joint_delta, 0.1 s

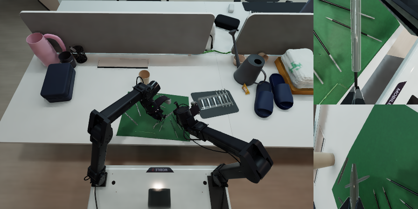R joints 40 81 43 0 21 89, 346 -101 109, 77 20 -60, -49 -40 -77, 8. L joints -37 116 103 -70 29 10, 286 -8 114, -25 -45 -86, -67 -56 49, 2. Camera -102 11 958, 49 0 -87, 0 -100 0

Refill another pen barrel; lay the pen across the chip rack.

R500500500500500500492 L496528540488499494498
